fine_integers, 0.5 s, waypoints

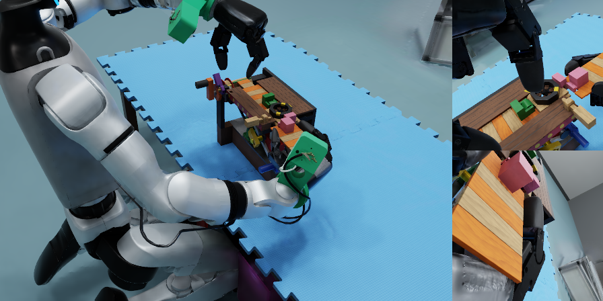R 359 -171 176, 11 94 33, 99 -12 0, 48, tips 3 57 128, 0 114 121, -42 46 51. L 319 -49 256, -12 -9 -99, -36 93 -4, 50, tips -8 -57 130, -9 -116 125, -46 -48 60. Camera -94 -681 655, 41 67 -62, 85 -53 0
35880,-17110,17618,-10323,-9141,-14437,4788,346,5677,12764,45,11402,12078,-4220,4592,5100,31899,-4916,25616,5446,-29526,1007,5050,-772,-5716,13030,-902,-11588,12526,-4614,-4784,6000

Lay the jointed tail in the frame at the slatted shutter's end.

35781,-16725,17310,-10359,-9276,-14225,0,337,5642,12767,27,11476,12088,-4221,4594,5087,31884,-4935,25604,5436,-29523,1004,5735,-763,-5759,13027,-892,-11549,12522,-4614,-4784,5996
